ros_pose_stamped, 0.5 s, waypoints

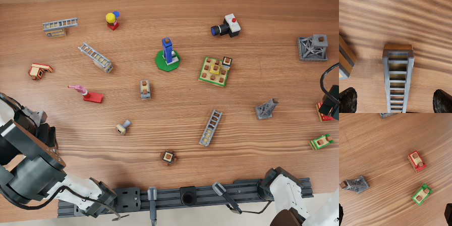R 178 -379 284, 49 -24 -84, -46 -89 -2, 95. L 171 442 62, -25 -4 -97, 15 -99 0, 63. Camera -4 50 883, 31 -1 -95, -7 -100 -1
right_pose: {position: {x: 0.1776, y: -0.3789, z: 0.2838}, orientation: {x: 0.931, y: -0.230, z: 0.277, w: 0.060}}
right_gripper: {position: 0.0946}
left_pose: {position: {x: 0.1715, y: 0.4418, z: 0.0618}, orientation: {x: 0.989, y: 0.072, z: -0.126, w: 0.009}}
left_gripper: {position: 0.0626}

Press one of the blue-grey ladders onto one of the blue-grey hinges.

right_pose: {position: {x: 0.1723, y: -0.3778, z: 0.2759}, orientation: {x: 0.932, y: -0.237, z: 0.265, w: 0.065}}
left_pose: {position: {x: 0.1616, y: 0.4393, z: 0.0340}, orientation: {x: 0.989, y: 0.072, z: -0.131, w: 0.013}}
left_gripper: {position: 0.0617}
